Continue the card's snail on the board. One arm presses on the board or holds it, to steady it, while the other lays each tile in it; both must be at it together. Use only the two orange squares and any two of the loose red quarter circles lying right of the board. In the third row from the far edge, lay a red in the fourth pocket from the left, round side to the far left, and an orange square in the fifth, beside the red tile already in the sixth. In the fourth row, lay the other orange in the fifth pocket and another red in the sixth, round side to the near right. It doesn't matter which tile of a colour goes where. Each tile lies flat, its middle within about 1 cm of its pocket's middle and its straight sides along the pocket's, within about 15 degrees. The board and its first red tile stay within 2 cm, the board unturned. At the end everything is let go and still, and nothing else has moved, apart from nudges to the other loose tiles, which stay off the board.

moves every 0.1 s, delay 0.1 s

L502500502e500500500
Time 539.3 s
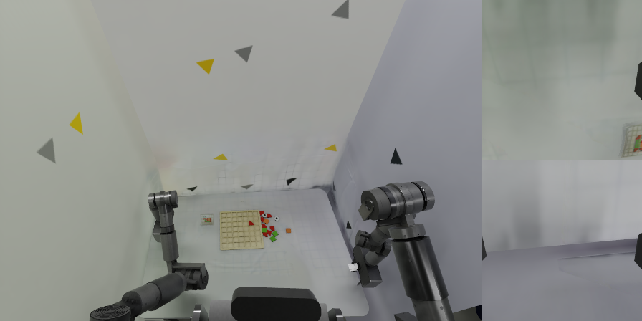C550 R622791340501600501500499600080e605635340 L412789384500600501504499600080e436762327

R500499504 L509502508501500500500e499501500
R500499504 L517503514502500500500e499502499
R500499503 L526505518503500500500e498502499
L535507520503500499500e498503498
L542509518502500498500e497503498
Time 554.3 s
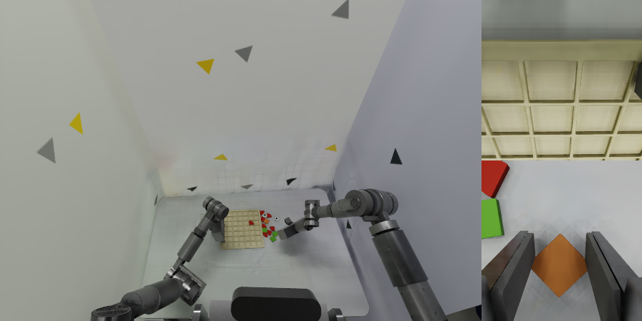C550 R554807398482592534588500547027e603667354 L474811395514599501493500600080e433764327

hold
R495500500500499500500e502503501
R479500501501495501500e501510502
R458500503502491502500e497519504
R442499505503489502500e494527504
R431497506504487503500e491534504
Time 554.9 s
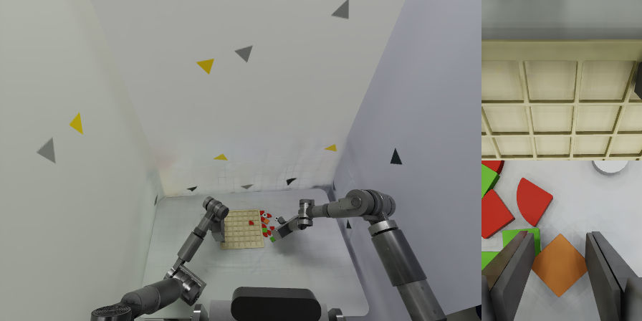C550 R542806399478591535583499556027e602672354 L474811395514599501493500600080e433764327

R425493508505487504500e489539503
R428490509504490503500e488543501
R437489511503492502500e487544499
R448492512501494502500e486544496
R462497512499496501500e486543494
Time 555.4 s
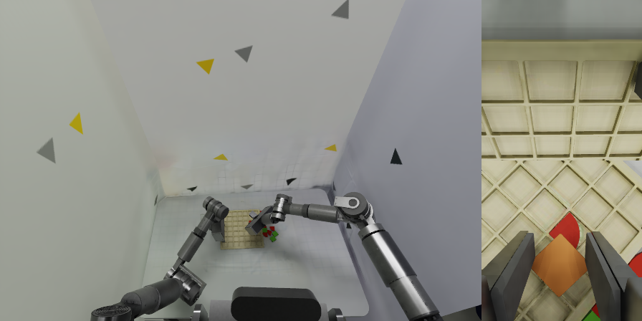C550 R506800408468587537568494573027e596694355 L474811395514599501493500600080e433764327

R476503510497498499500e486541492
R488509506495500498500e487536491
R495513501493500498500e488530491
R500515497492500499500e490524492
R502514495493501499500e494518494
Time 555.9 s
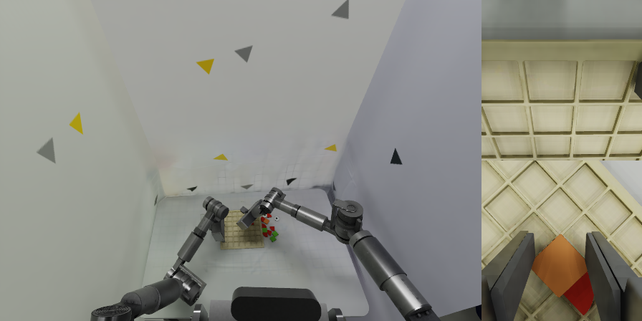C550 R500804412470591529565498576027e590711351 L474811395514599501493500600080e433764327

R502509496496500499500e496511496
R499504497e499504499
hold
hold
hold
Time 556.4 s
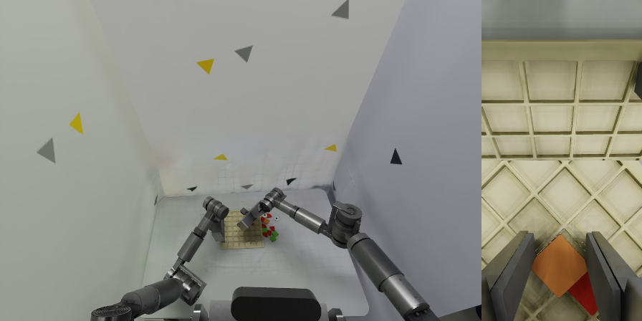C550 R501807411471592525565500576027e587715350 L474811395514599501493500600080e433764327

hold
R500503501e497502499
R500509503500500498500e489506495
R500510502e486506494
R497505498e492503496
R499502499
hold
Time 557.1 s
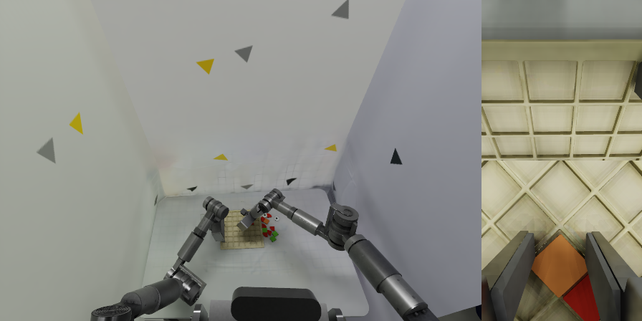C550 R501810412473593525565499576027e585716349 L474811395514599501493500600080e433764327

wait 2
R500500500499499500500e497500499
Re495502498
R500500501499501500500e495503498
Re496502498
hold
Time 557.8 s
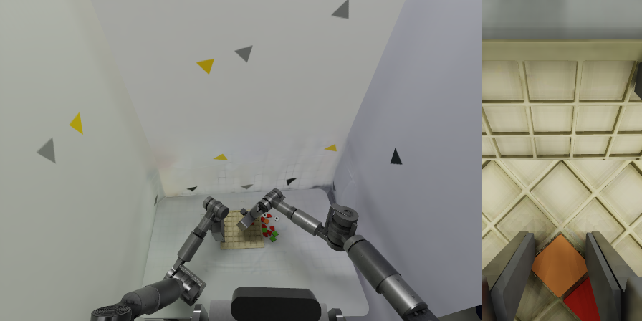C550 R501810412473593524565499576027e584717348 L474811395514599501493500600080e433764327

hold
hold
hold
hold
hold
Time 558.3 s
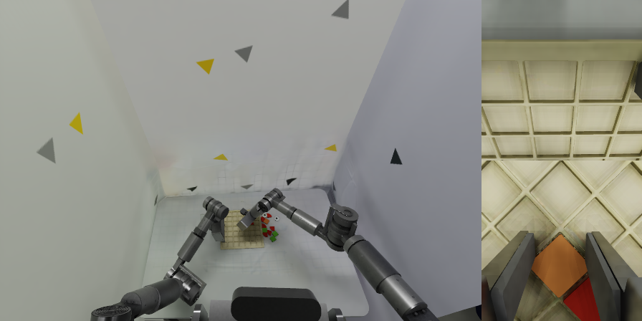C550 R501810412473593524565500576027e584717348 L474811395514599501493500600080e433764327

hold
R500500500500500499514
R500500500500500500508
hold
hold
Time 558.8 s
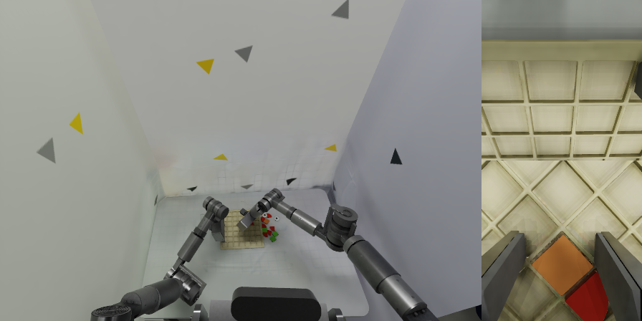C550 R500810411473593524565500576035e584717348 L474811395514599501493500600080e433764327

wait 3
R499497500
R500494500
R500491500
R500489501
R500494501
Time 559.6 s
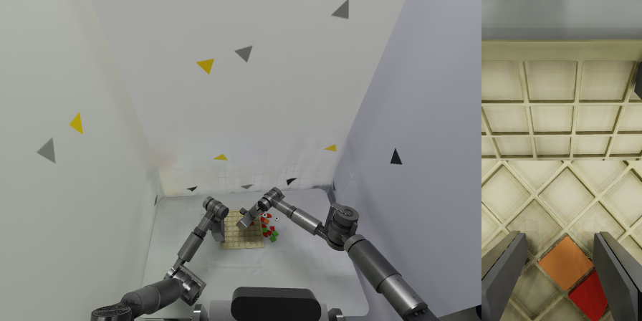C550 R500807411473593524565500576035e584716349 L474811395514599501493500600080e433764327

hold
hold
hold
R501500500500501499500e499500500
R503500502499504499500e498501499
R504501503499508500500e498502498
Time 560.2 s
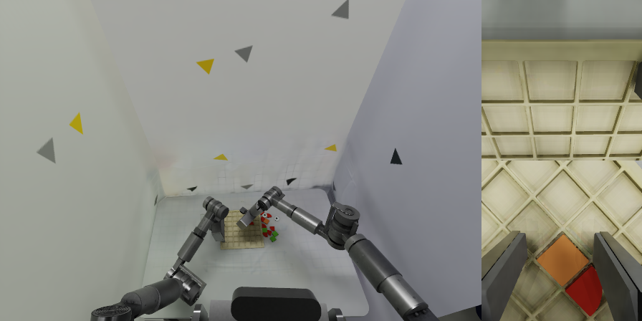C550 R501806412474593524566499575035e584715349 L474811395514599501493500600080e433764327

R507502505499513500500e497504498
R510502506498516499500e495505497
R512502507498519499500e493506496
R514502509499522499500e493507495
R516503509499524499500e493507495
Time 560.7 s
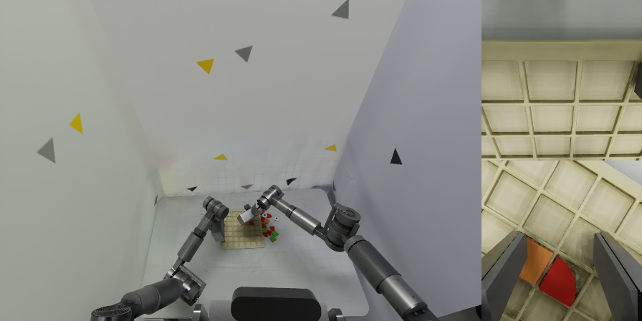C550 R507807416483594529586500552035e583717348 L474811395514599501493500600080e433764327

R518503509499526500500e493507495
R522502510500527499500e494507495
R523501509501528499500e494507495
R523501508502528500500e495507496
R524501507502527500500e496506496
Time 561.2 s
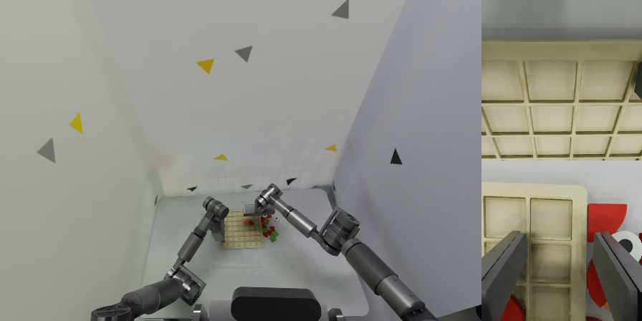C550 R519808422501594534600499502035e579721345 L474811395514599501493500600080e433764327

R525501506503525500500e496506496
R523500504503523500500e497505497
R522500504503520499500e496504497
R517500502502516500500e496503497
R512501501502512500500e498503498
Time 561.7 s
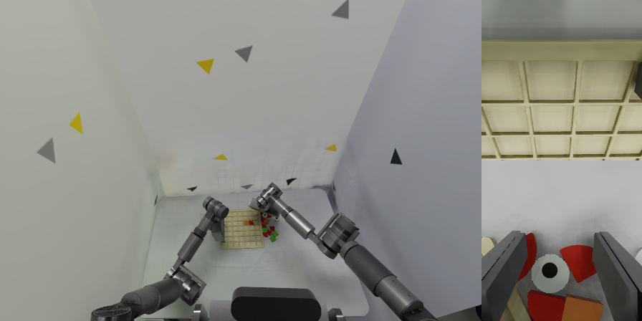C550 R533807425517592535590500457035e577723344 L474811395514599501493500600080e433764327

R508501500501507500500e498501499
R502500499e500501500
R502500501
hold
hold
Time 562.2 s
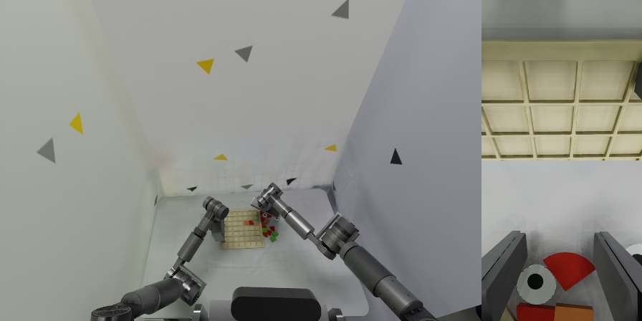C550 R534808425519592535587500451035e577724343 L474811395514599501493500600080e433764327

hold
hold
R503503498500500499470
R504505496500500500470
R503508497500500500490
R503511499
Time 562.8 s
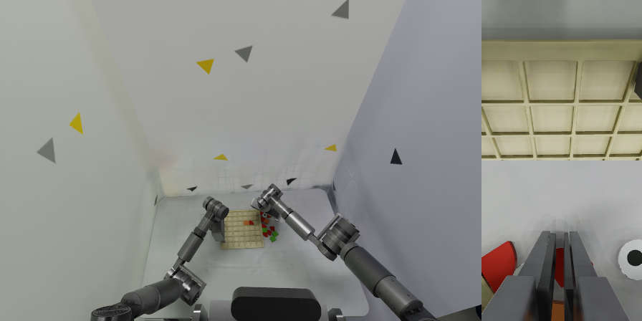C550 R535809424519592535588500452003e578726343 L474811395514599501493500600080e433764327

R506506501
R510501503
R513501504
R513501504
R511501504
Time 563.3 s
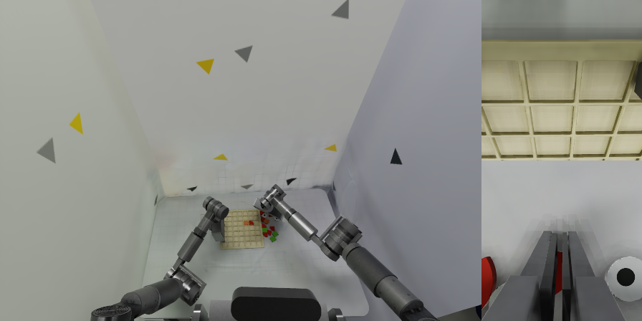C550 R539810426519591536588500452002e581728343 L474811395514599501493500600080e433764327

R510501504
R509500503
R507500502
R506501501
R507501502
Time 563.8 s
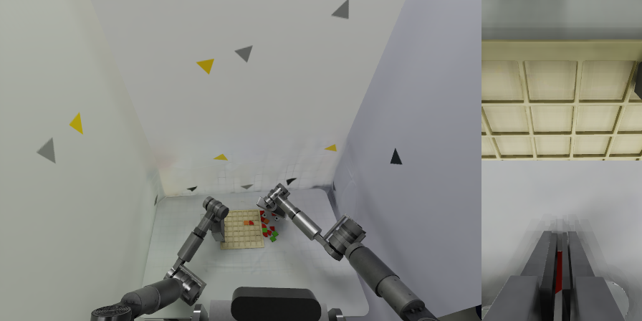C550 R543810427519591536588500452002e585729344 L474811395514599501493500600080e433764327

R507501502
R506500502
R505500501
R503496500
R501492500
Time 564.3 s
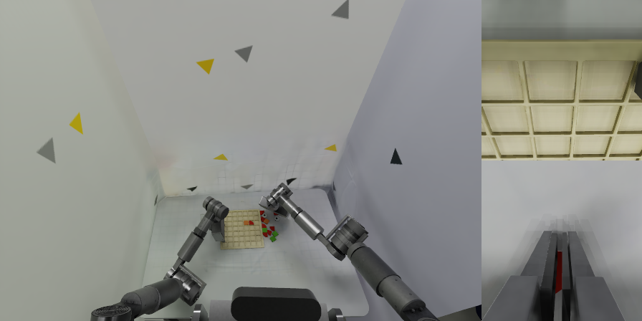C550 R545810427520591535588500452002e587730345 L474811395514599501493500600080e433764327

R500490501500500500535
R500490501501500500535
R501494501501500500516
hold
hold
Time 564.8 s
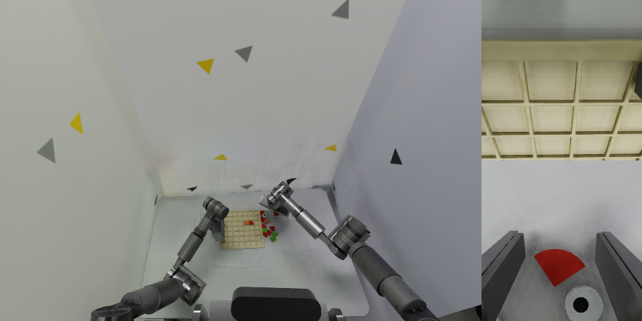C550 R545807427520591536588500452037e588729345 L474811395514599501493500600080e433764327

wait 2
R498503500500503500500e492494500
R497509501500510501500e479484500
R498511500500515501500e470477499
R497506498500511500500e474480498
R497501498500504500500e488490499
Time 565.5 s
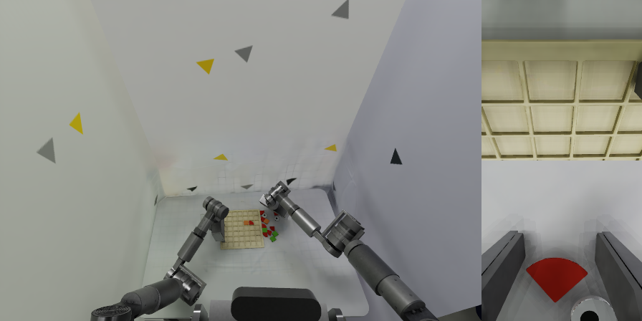C550 R546811427524592532579501438037e582724345 L474811395514599501493500600080e433764327

R498499499
hold
hold
hold
Re498497500
R500500500499499500500e496494501
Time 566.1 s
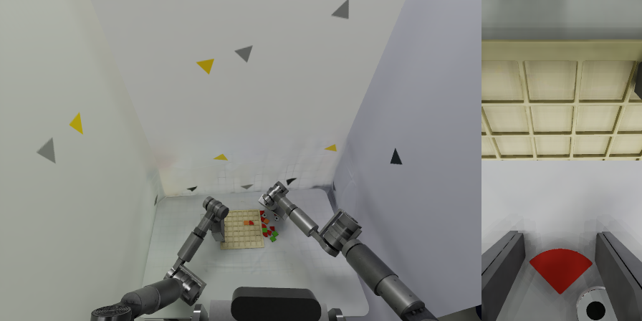C550 R545811427524592531578501437037e579721345 L474811395514599501493500600080e433764327

R502499501e496494500
Re496497500
hold
hold
hold
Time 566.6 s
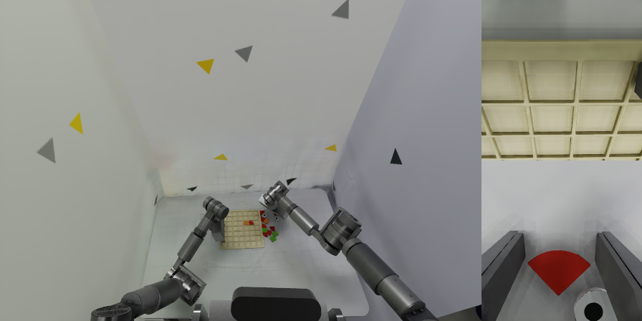C550 R546811427525592531578500437037e579720346 L474811395514599501493500600080e433764327

hold
hold
hold
hold
R500500500500500500485e495496499
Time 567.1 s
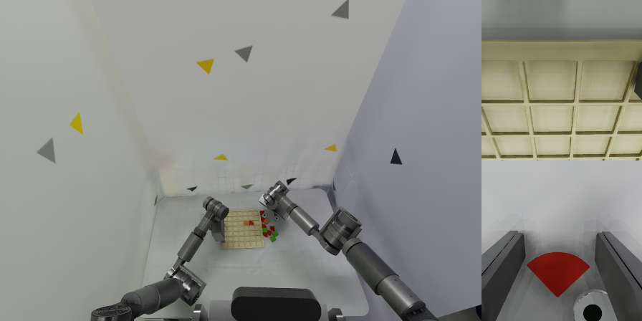C550 R546811427524592531578500437037e579720346 L474811395514599501493500600080e433764327

R500500500500500500485e495496499
R501499501500500499495
hold
hold
hold
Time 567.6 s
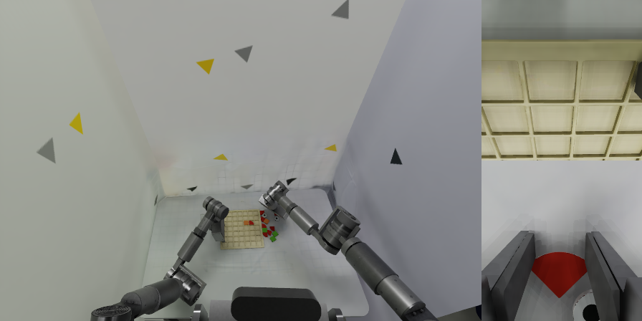C550 R546811427525592531578500437026e579718346 L474811395514599501493500600080e433764327

R501497501500500500506
R500493501
R501472501
R501452501e520496509
R502468504e511498505
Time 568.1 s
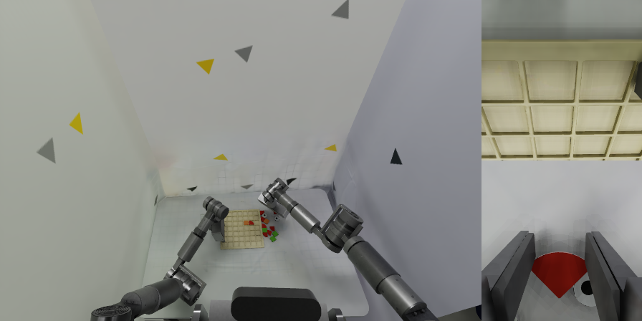C550 R545800426525592531578499438026e581717347 L474811395514599501493500600080e433764327

R499493502
hold
hold
hold
hold
hold
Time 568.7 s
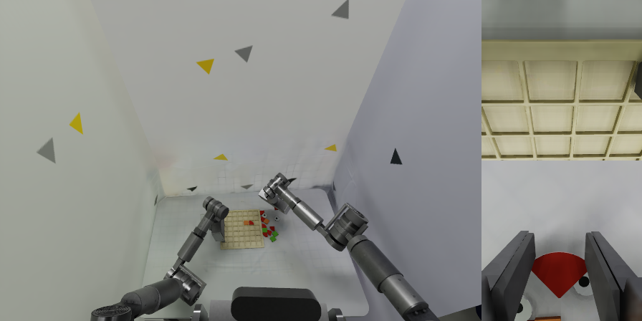C550 R545797427524592531578501438026e584717348 L474811395514599501493500600080e433764327

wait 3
R499500500e499499500
R496502499499497500500e498500499
R491504498498492500500e499502499
R487506496497489501500e499504498
R483507495496487501500e498505498
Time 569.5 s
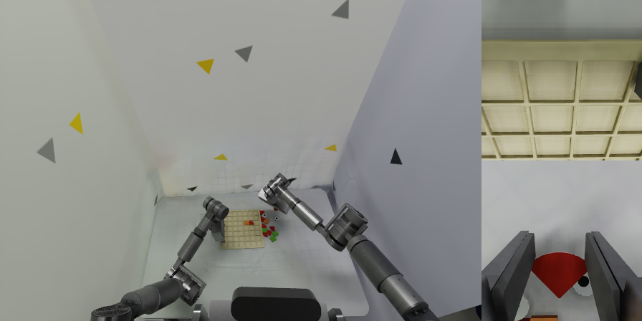C550 R543799426521593531584498446026e583718348 L474811395514599501493500600080e433764327

R480508494496484501500e496505497
R476509492496482501500e498506497
R475509492497480501500e498507497
R471509490497478502500e498508497
R472509490497477502500e498508496
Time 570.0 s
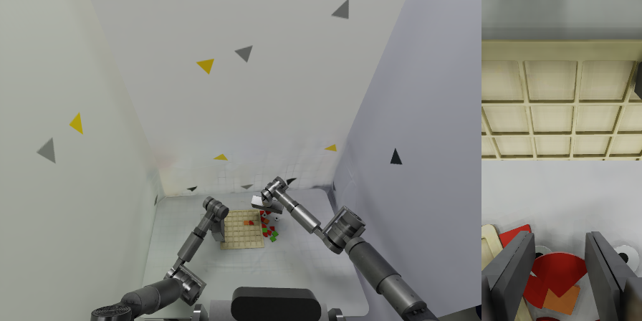C550 R530803423508595530598497481026e582721346 L474811395514599501493500600080e433764327

R470508489498477502500e496508495
R469508489499476502500e496509495
R469507489499475502500e496508495
R470506488500476502500e496508495
R471504488501477502500e497508495
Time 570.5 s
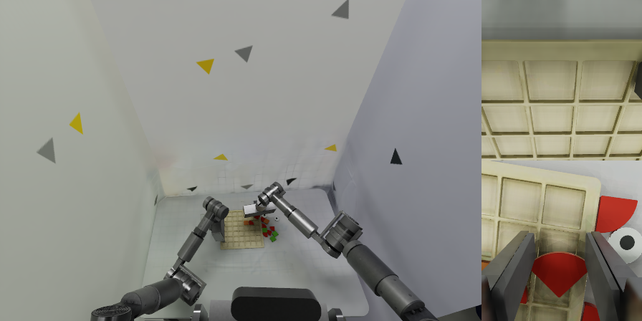C550 R514807418491596528596500528026e580725344 L474811395514599501493500600080e433764327

R472503489502478502500e497508495
R473502490502480503500e498508496
R476502490503481503500e498507496
R478501491503483502500e498507496
R481501493503485502500e496505496
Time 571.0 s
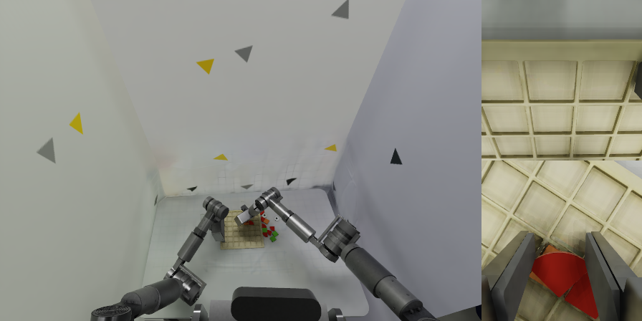C550 R500807414477594527580502560026e579729342 L474811395514599501493500600080e433764327

R484501494502488502500e498504497
R488501495502490501500e498503497
R490499496502493501500e499503498
R495500497501496501500e500502499
R498500499e500501500
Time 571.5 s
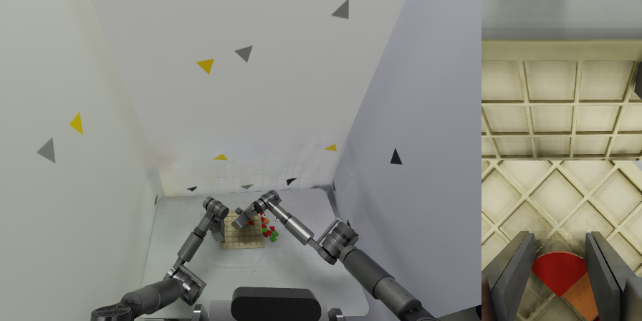C550 R494807412470592526567500575026e578730341 L474811395514599501493500600080e433764327

hold
hold
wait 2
R501503501e500503499
R503508502502500500500e504509497
R503508501e506511497
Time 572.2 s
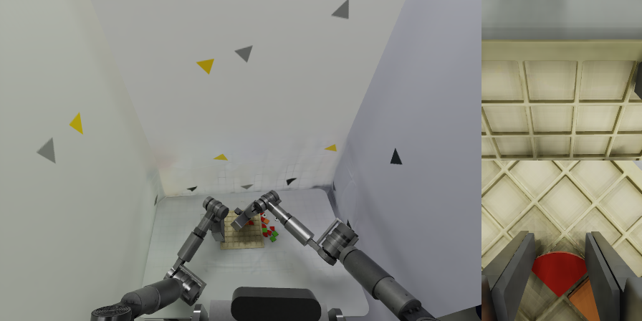C550 R493808412469591527565500576026e578731340 L474811395514599501493500600080e433764327

R503505500e504506498
hold
hold
hold
hold
R500500500501500500514
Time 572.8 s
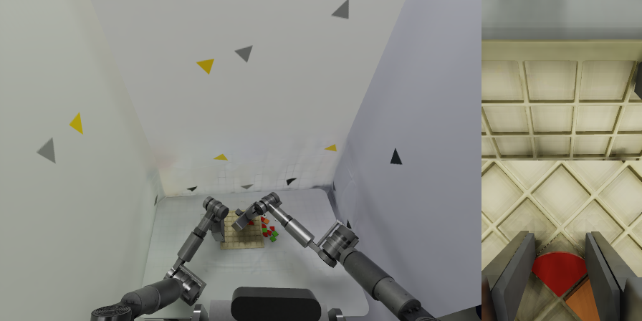C550 R494809412469591527566500576026e579733340 L474811395514599501493500600080e433764327

R500500500501500500507
hold
hold
hold
hold
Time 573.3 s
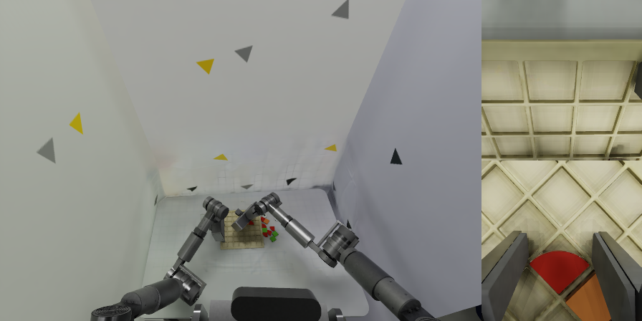C550 R494809412469591528565499576034e579734340 L474811395514599501493500600080e433764327

hold
R500497500
R500494500
R500491500
R500490501
R500494501
R500498501
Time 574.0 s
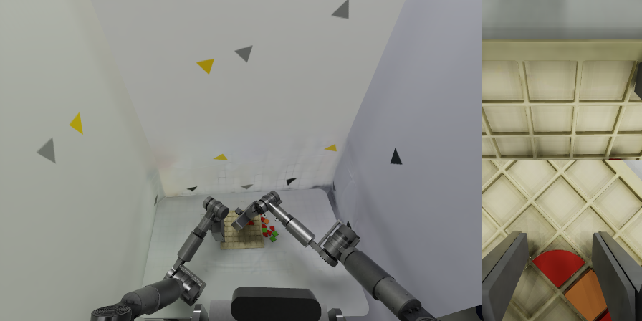C550 R494806412469591528566499576034e580733340 L474811395514599501493500600080e433764327

hold
hold
R499504499500500500472
R499507499500500500472
R500505499500500500491
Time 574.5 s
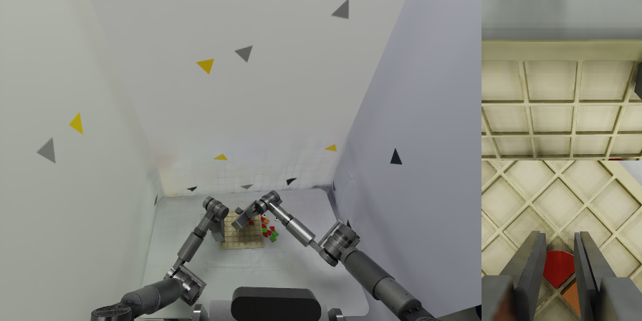C550 R494806412469591528566499575010e580733340 L474811395514599501493500600080e433764327

R500505499
R500507500
R499507500
R499506499
R500504499
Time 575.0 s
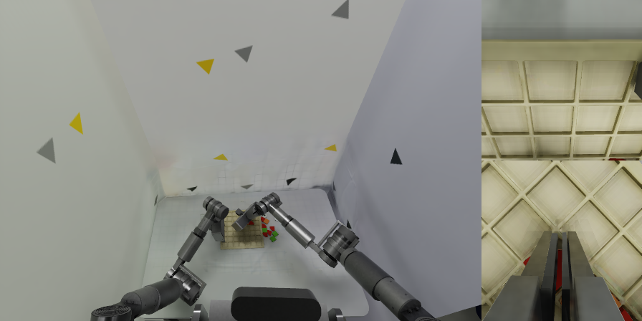C550 R494809412469591528566499575002e579734340 L474811395514599501493500600080e433764327

R501502499
R502502499
R503502500
R504501500
R503496500
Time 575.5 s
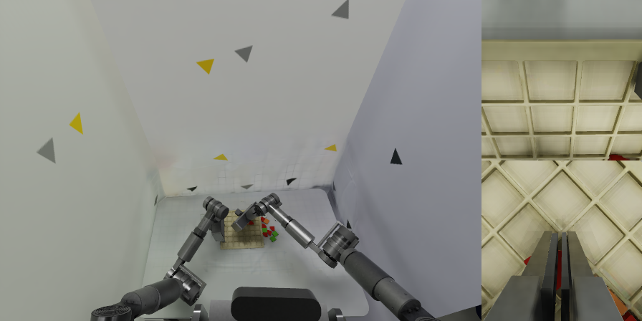C550 R493809412468590528566499576002e579734339 L474811395514599501493500600080e433764327

R502492500
R500490501500500500531
R500490501500500500531
R500494501500500500512
hold
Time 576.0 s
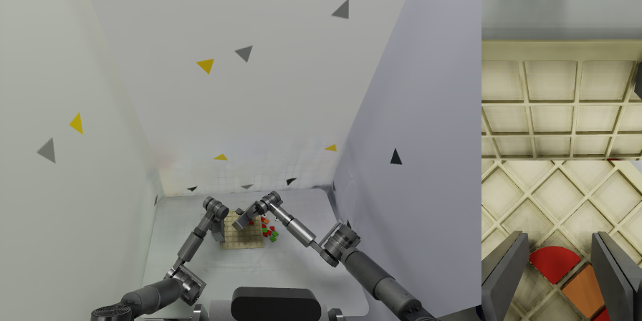C550 R495807412469591528566499576033e581734340 L474811395514599501493500600080e433764327

hold
hold
hold
R498503499500500500472
R496507498500500500472
R497505498500500500492
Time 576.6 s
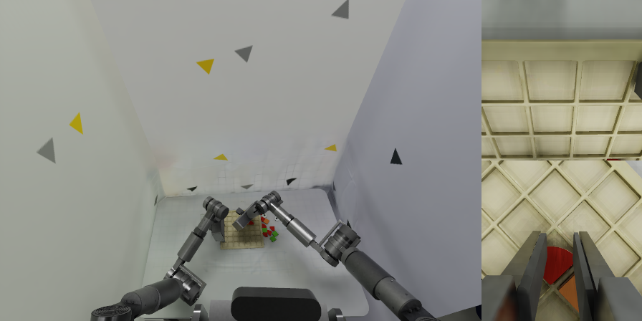C550 R495808412469591528566499575003e580734340 L474811395514599501493500600080e433764327

R498505499
R499506500
R499507499
R500505499
R501503500
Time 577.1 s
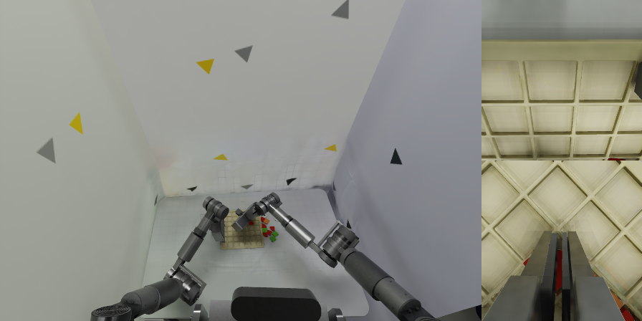C550 R494809412469591528566499575002e579734340 L474811395514599501493500600080e433764327

R502502501
R503501502
R503501503
R502501502
R501496500
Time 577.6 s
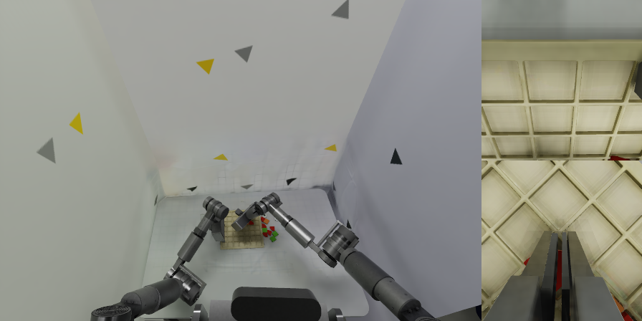C550 R493809412468591528566500575002e579734340 L474811395514599501493500600080e433764327

R501492500
R501490501500500500531
R500490501500500500531
R500495501500500500512
hold
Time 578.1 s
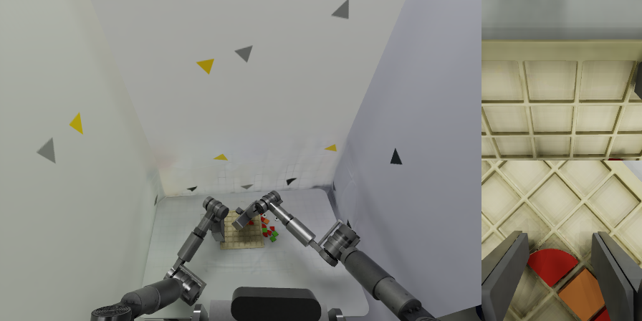C550 R494806412469591528566499576033e580733340 L474811395514599501493500600080e433764327

hold
hold
R498501499500500500472
R497503498500500500472
R497504497500500500491
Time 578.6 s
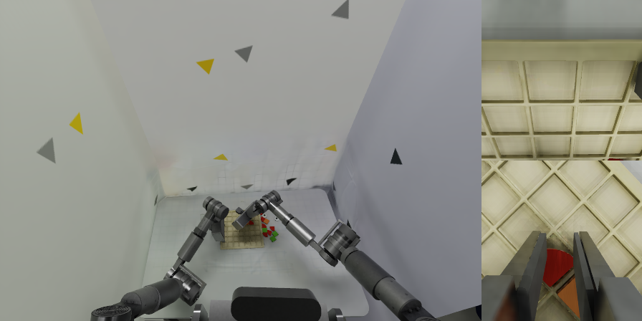C550 R495807413469591528566499575009e580733340 L474811395514599501493500600080e433764327

R497504498
R498504498
R499504499
R500504500
R500504499
